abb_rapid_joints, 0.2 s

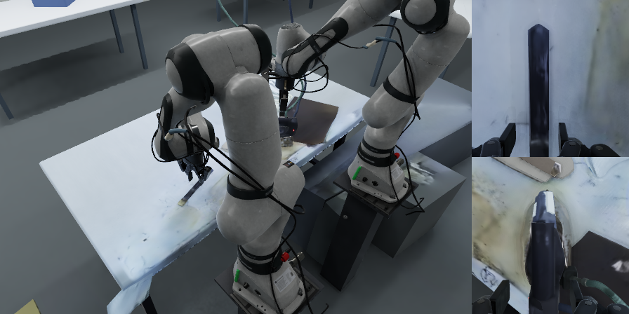R joints -2 -14 14 -154 5 140 -36, 394 -226 168, 0 0 -100, 68 -74 0, 64. L joints 6 12 -16 -150 12 161 51, 420 218 35, 0 0 -100, -95 -31 0, 47. Camera -326 682 950, 55 -49 -68, -67 -74 0
T_ROB_R: MoveAbsJ [-2.3,-14.3,13.9,-153.9,5.3,139.6,-35.8], vmax, fine, tool0;
T_ROB_R: g_MoveTo 64.4;
T_ROB_L: MoveAbsJ [6.3,12.4,-15.7,-150.1,11.5,161.3,50.9], vmax, fine, tool0;
T_ROB_L: g_MoveTo 47.1;

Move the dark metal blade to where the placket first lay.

T_ROB_L: MoveAbsJ [5.7,14.3,-14.8,-149.7,13.3,162.7,49.4], vmax, fine, tool0;
T_ROB_L: g_MoveTo 47.3;
